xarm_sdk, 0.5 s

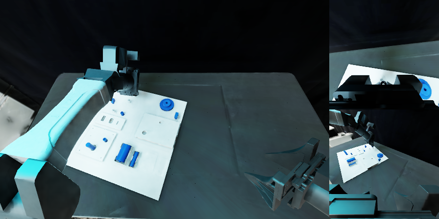R 298 -198 161, 69 49 -53, 58 -81 0, 73. L 602 169 57, 67 -9 -74, -14 -99 0, 18. Camera 238 19 530, 51 4 -86, 3 -100 -3
right.set_servo_cartesian([297.7, -197.6, 161.4, -179.9, -58.0, 35.6])
right.set_gripper_position(842)
left.set_servo_cartesian([601.9, 168.8, 56.7, -179.9, -42.2, -7.9])
left.set_gripper_position(206)

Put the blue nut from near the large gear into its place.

right.set_servo_cartesian([297.7, -197.5, 161.4, -180.0, -58.0, 35.7])
left.set_servo_cartesian([609.7, 173.4, 58.9, -179.5, -44.2, -7.7])
left.set_gripper_position(0)
